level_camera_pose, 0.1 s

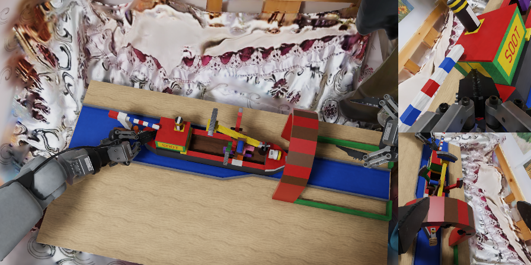R 281 820 379, -72 50 48, 27 -43 86, 91. L -112 1086 477, 77 36 54, 32 51 -80, 0. Camera 1290, 0 92 40, 100 0 0
R570705345428550548527457586091 L472771369577536554532551420000

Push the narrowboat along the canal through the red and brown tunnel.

L473771369577535553532551420000
